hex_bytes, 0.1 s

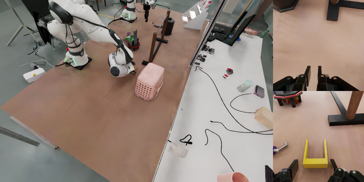R -1 847 843, 32 64 70, 91 1 -42, 70. L 159 699 1515, 11 99 -6, -25 -3 -97, 18. Camera 871, 5 81 58, 100 -6 0

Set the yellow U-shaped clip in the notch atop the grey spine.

7FF7FD81F80080080035C800800800800800800CA5
